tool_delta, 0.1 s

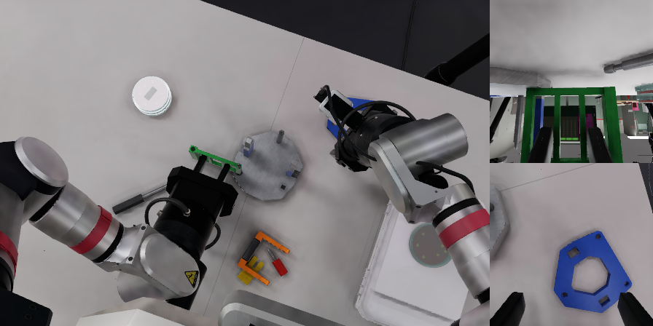R 199 1006 209, -15 94 30, 64 -14 76, 88. L -55 998 150, 30 56 77, -93 1 35, 31. Camera 1067, 0 99 16, 100 0 0

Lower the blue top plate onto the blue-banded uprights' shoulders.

R501519506491495491500 L500500500500500500469
